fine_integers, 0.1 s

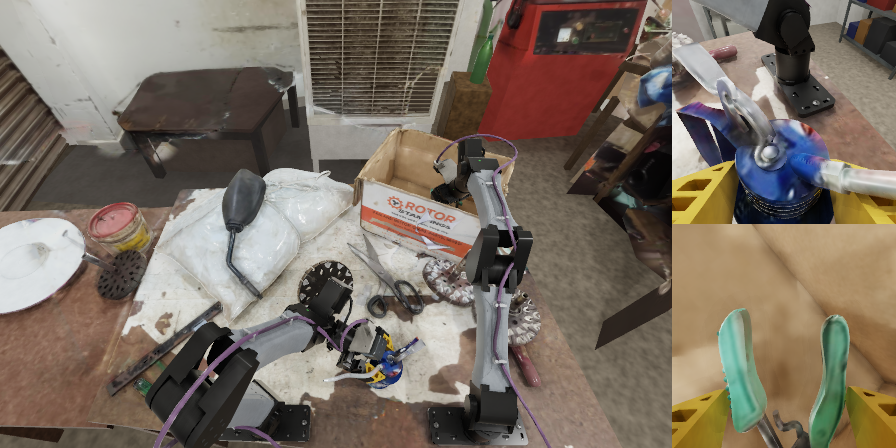R 605 -271 92, 47 0 -88, 38 -90 21, 69. L 104 -30 102, -36 -85 -37, -92 39 -1, 51. Camera -106 60 840, 62 2 -78, 2 -100 -1
60490,-27107,9180,28719,6527,7212,6912,10441,-3029,10153,11132,-17041,7676,5126

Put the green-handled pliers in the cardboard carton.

61520,-28610,6048,28457,6307,6975,2856,8442,-2556,9216,10434,-16676,7214,1025
